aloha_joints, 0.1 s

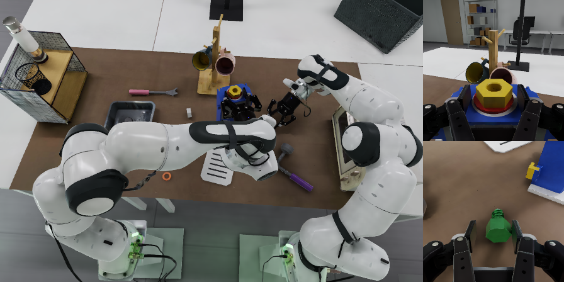R joints -20 42 24 -90 23 89 -139, 523 -243 32, -60 56 -57, 69 73 -1, 48. L joints -21 18 -49 -114 100 92 -124, 510 -51 282, 95 30 -9, 30 -95 -1, 66. Camera -40 12 1045, 41 1 -91, 6 -100 1
[-0.358, 0.318, -0.863, -1.984, 1.747, 1.606, -2.163, 0.75, -0.350, 0.735, 0.420, -1.563, 0.401, 1.549, -2.421, 0.55]

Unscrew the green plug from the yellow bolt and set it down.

[-0.355, 0.311, -0.863, -1.981, 1.747, 1.611, -2.159, 0.75, -0.351, 0.740, 0.420, -1.556, 0.403, 1.542, -2.417, 0.55]
